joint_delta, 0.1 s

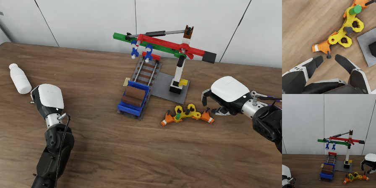R joints -49 -55 64 16 -20 -14 6, 511 -241 62, 2 9 -100, 66 75 8, 22, tips -8 134 177, -5 177 172, -12 129 110, -34 125 105, -51 127 109. L joints -14 11 -7 8 142 13 -39, 482 381 10, 2 71 -71, 100 2 5, 12, tips 50 140 168, 46 173 161, 41 132 105, 62 128 97, 78 128 96. Camera 170 -50 759, 46 6 -88, 12 -99 -1

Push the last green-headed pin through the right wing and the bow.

R500500500500500500500505t500500500 L497500502490501484486488t500500500
